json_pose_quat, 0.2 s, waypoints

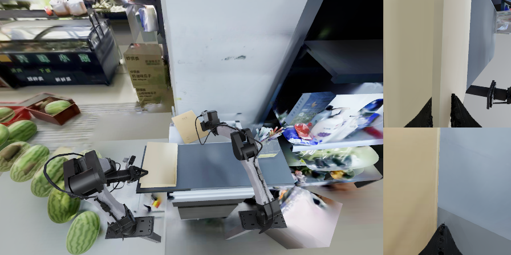R 636 -93 -14, 70 30 -65, 41 -91 2, 0. L 249 266 45, 26 -86 -44, -7 -47 88, 13. Camera -115 36 885, 62 -4 -78, -5 -100 0
{"right": {"position": [0.636, -0.093, -0.014], "rotation": [0.080, -0.888, -0.194, -0.410], "gripper": 0.000}, "left": {"position": [0.249, 0.266, 0.045], "rotation": [0.514, 0.847, 0.039, 0.131], "gripper": 0.013}}

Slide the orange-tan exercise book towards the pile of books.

{"right": {"position": [0.618, -0.069, -0.023], "rotation": [0.078, -0.904, -0.185, -0.378]}, "left": {"gripper": 0.011}}
